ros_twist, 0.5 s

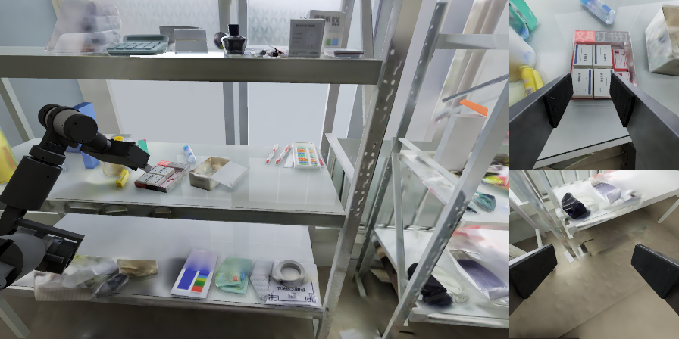R 628 -387 -221, 76 0 -65, -1 -100 -2, 86. L 562 702 84, 65 15 -75, 22 -97 0, 40. Base. Head 30 29. Camera 130 33 464, 77 43 -48, 49 -87 1

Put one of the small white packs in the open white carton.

right_twist: {linear: {x: 0.000, y: 0.000, z: 0.000}, angular: {x: 0.00, y: 0.00, z: 0.00}}
right_gripper: {position: 0.086}
left_twist: {linear: {x: 0.055, y: 0.010, z: -0.067}, angular: {x: -0.03, y: 0.14, z: 0.01}}
left_gripper: {position: 0.005}
cmd_vel: {linear: {x: 0.001, y: 0.000}, angular: {z: 0.000}}
head: {pan: 0.00, tilt: 0.00}
